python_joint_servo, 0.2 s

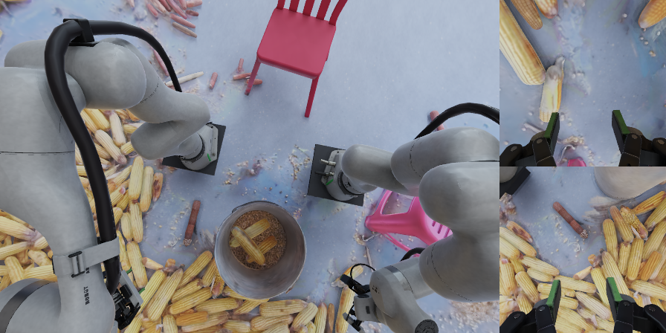R joints 49 -11 -46 -117 -2 95 -132, 452 -314 460, -24 9 -97, 66 75 -9, 58. L joints -6 4 16 -154 -19 154 56, 386 389 177, -3 -13 -99, -45 -88 13, 66. Camera 212 -40 1145, -20 -4 -98, -21 98 0
right.servo_j([0.857, -0.198, -0.811, -2.037, -0.037, 1.662, -2.298])
right.gripper.move(0.058)
left.servo_j([-0.111, 0.064, 0.285, -2.696, -0.326, 2.687, 0.975])
left.gripper.move(0.066)

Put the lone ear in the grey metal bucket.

left.servo_j([-0.027, 0.232, 0.255, -2.628, -0.497, 2.724, 1.332])
